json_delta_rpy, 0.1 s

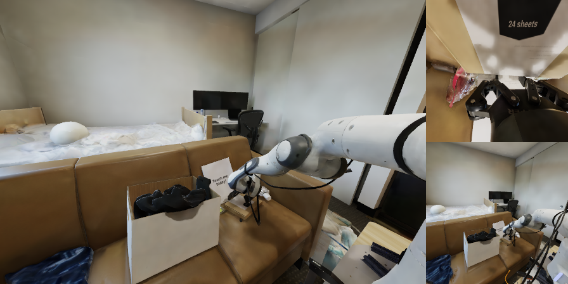R 739 -178 57, 48 9 -87, -20 98 0, 60. Camera 85 404 736, 81 -51 -29, -53 -85 1

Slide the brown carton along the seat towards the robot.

{"arm": {"position": {"x": -8.7, "y": -1.5, "z": 1.2}, "rotation": {"roll": -0.8, "pitch": 3.0, "yaw": -0.7}}}
